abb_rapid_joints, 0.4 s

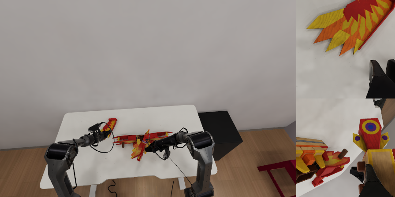R joints 10 112 -43 84 57 77, 261 -71 169, -1 84 -54, -64 41 66, 31. L joints -10 114 -50 -23 -3 -11, 410 234 106, 51 -9 -86, 31 -91 28, 15. Camera -61 -56 1073, 63 -4 -77, -8 -100 -1
T_ROB_R: MoveAbsJ [10.3,112.2,-42.6,84.5,57.4,76.8], vmax, fine, tool0;
T_ROB_R: g_MoveTo 30.8;
T_ROB_L: MoveAbsJ [-10.2,113.6,-50.3,-22.9,-2.9,-10.8], vmax, fine, tool0;
T_ROB_L: g_MoveTo 14.8;

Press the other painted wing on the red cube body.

T_ROB_R: g_MoveTo 0.0;
T_ROB_L: MoveAbsJ [-8.1,121.5,-53.0,-6.9,-20.5,-8.3], vmax, fine, tool0;
T_ROB_L: g_MoveTo 15.1;
